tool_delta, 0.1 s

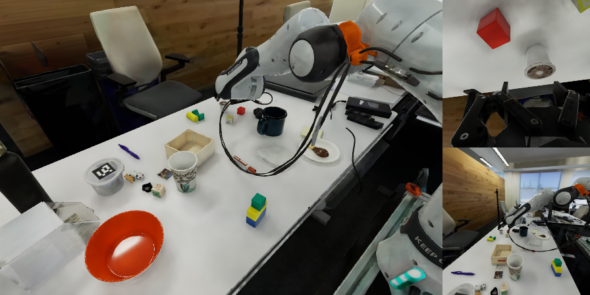R 12 509 1022, -29 78 56, -89 -1 -45, 80. Camera 572, -1 63 78, 100 1 0

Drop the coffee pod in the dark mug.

R500506500501502499501
